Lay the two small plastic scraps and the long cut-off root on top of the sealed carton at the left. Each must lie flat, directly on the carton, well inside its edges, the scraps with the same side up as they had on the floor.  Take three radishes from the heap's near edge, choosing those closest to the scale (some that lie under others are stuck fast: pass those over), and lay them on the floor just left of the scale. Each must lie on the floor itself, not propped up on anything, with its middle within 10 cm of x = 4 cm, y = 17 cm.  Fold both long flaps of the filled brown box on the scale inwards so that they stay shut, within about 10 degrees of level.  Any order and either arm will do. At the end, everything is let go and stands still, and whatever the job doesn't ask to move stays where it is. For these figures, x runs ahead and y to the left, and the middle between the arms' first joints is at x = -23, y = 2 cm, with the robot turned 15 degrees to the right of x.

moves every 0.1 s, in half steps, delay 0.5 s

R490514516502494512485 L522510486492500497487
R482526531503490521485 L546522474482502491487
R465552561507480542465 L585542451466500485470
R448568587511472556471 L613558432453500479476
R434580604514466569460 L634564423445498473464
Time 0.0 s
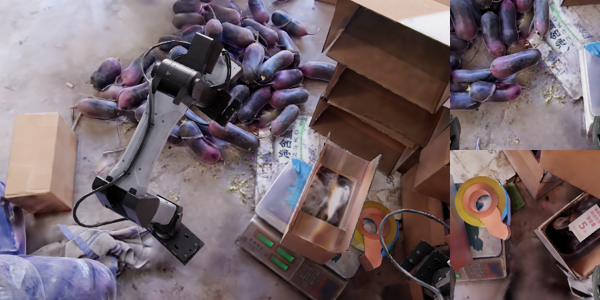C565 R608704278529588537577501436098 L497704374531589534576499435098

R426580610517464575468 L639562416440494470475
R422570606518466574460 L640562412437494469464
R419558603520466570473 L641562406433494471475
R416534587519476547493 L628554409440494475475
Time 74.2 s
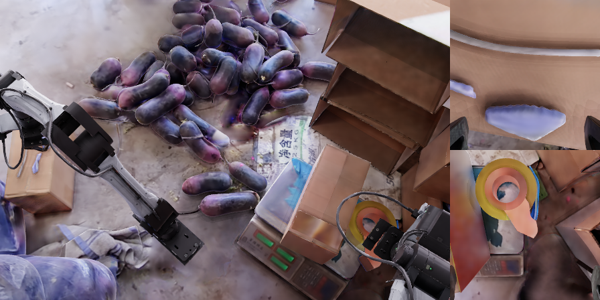C565 R595716291524592532581500441098 L370755376487599498468498595087

hold
hold
hold
L501512504
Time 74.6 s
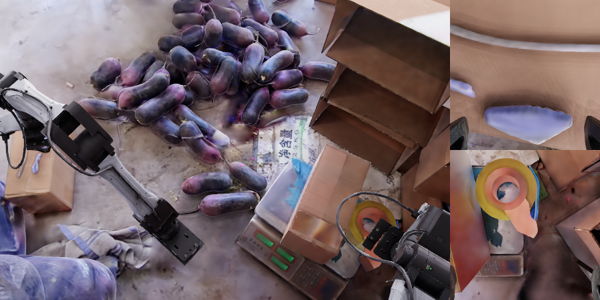C565 R595716291524592532581500441098 L371757376488599496468500595087

L501522507
L504520505499500498491
L504512502499500498491
L504506499497500497474
L505504496497500497478
L503504495497500497489
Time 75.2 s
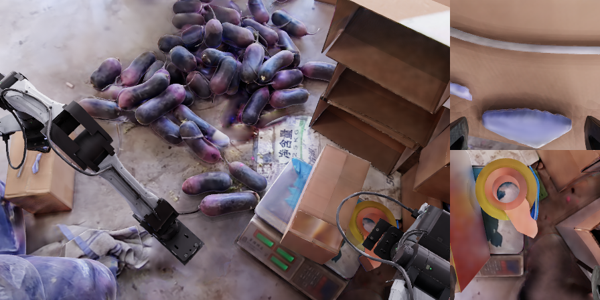C565 R595716291524592532581500441098 L371758376488599497468499595087

L502504496497500497492
L497490497497500497493
L493474501499500498493
L478474505
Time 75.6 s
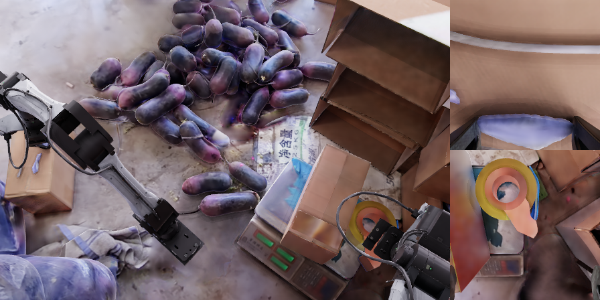C565 R595716291524592532581500441098 L370759377487599497468498595067

L462476514
L464488513
L474498509
L483498504
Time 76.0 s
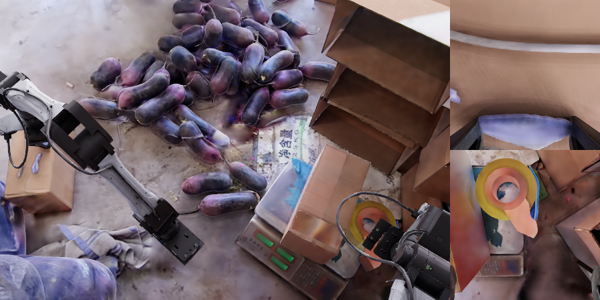C565 R595716291524592532581500441098 L371759377487599497468499595064

L486496502
L486496502
L486496502
L486496502
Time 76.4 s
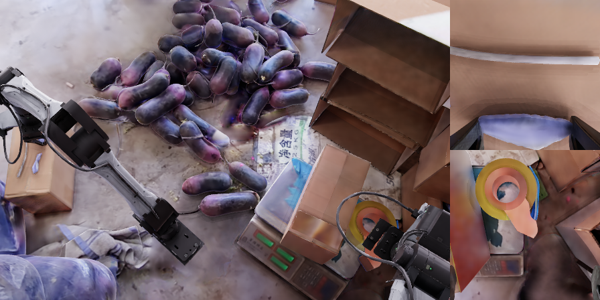C565 R595716291524592532581500441098 L368758379489599496468500595064

L486496502
L486496502
L487496500
L490496498
L492496499
L493496498
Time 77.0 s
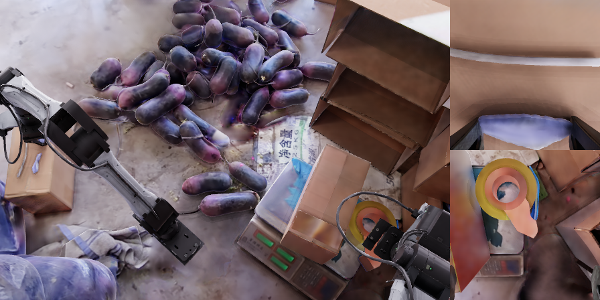C565 R595716291524592532581500441098 L368758379489599495468501595064

L495496497
L497496497
hold
hold
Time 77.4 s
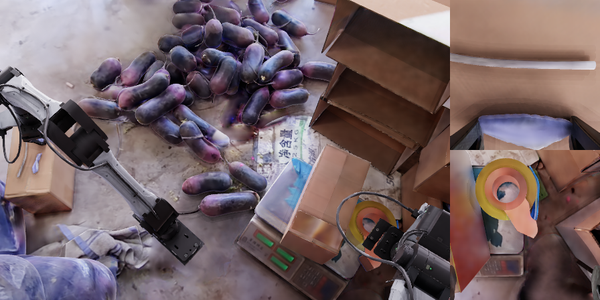C565 R595716291524592532581500441098 L367758380489599496469500595064

hold
hold
hold
hold
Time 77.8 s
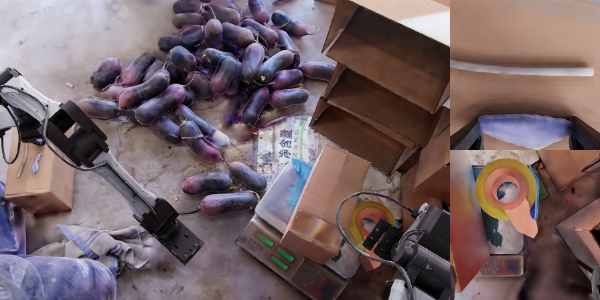C565 R595716291524592532581500441098 L366758379488599496469500595064

hold
hold
hold
L501498502500500500516
L501498502500500500516
L501498502500500500510
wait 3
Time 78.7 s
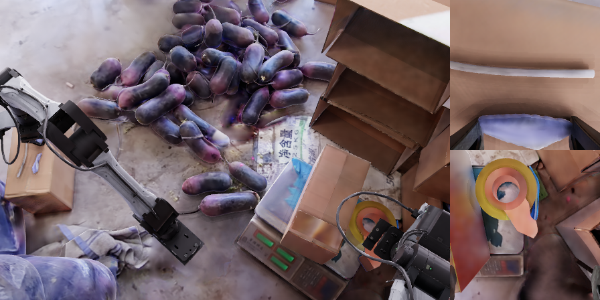C565 R595716291524592532581500441098 L366758379488599496469500595067

L503480500
L504460502
L509438477
L517428452
L528424421
L529410399
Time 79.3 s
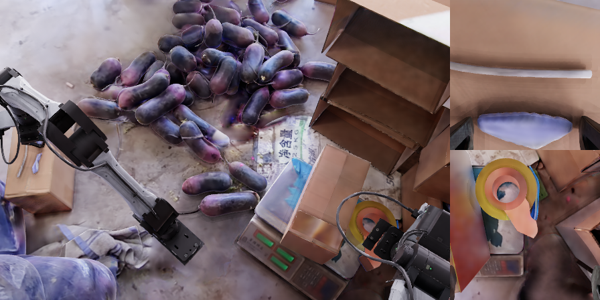C565 R595716291524592532581500441098 L366758379488599496469500595079

L525426415
L523452441
L519482470
L518498484
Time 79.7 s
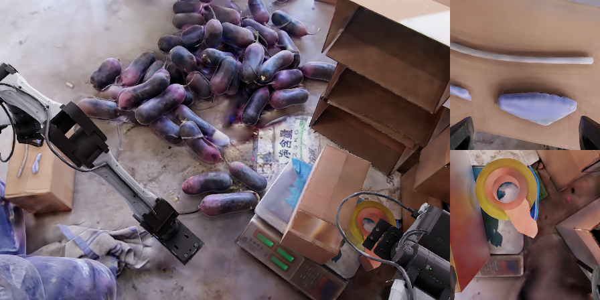C565 R595716291524592532581500441098 L368751376490599495469502595079

L514496488
L512494490
L511492491
L511494491
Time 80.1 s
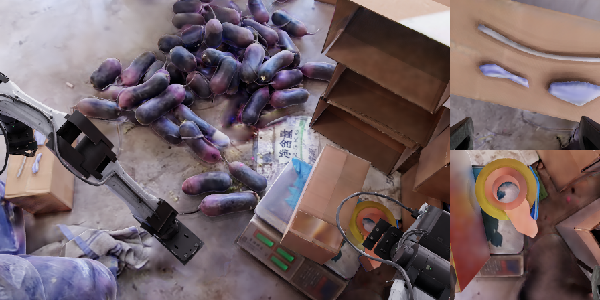C565 R595716291524592532581500441098 L370740364486599496467499594079

L509492492
L507492496
L504494499
hold
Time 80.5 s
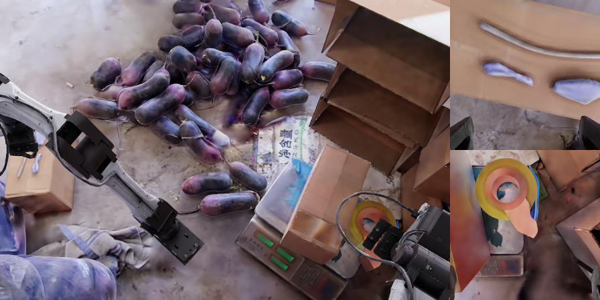C565 R595716291524592532581500441098 L371740363488599496469500595079

L503502503
hold
hold
hold
